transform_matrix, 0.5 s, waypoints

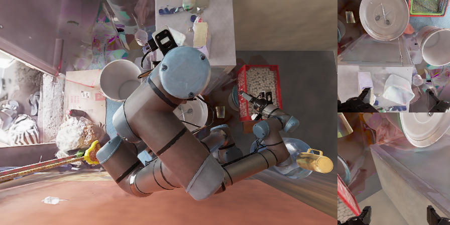R 386 -285 467, 68 36 -63, 9 82 57, 87. L 364 155 904, 46 0 -89, 1 100 1, 88. Camera 133 177 1396, 14 0 -99, 0 -100 0
right matrix: -0.723 0.092 0.685 0.386 0.449 0.816 0.364 -0.285 -0.526 0.570 -0.631 0.467; gripper: 0.087
left matrix: -0.886 0.008 0.464 0.364 0.011 1.000 0.004 0.155 -0.464 0.009 -0.886 0.904; gripper: 0.088

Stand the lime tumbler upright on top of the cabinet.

right matrix: -0.823 0.291 0.488 0.371 0.564 0.522 0.639 -0.225 -0.069 0.801 -0.594 0.363
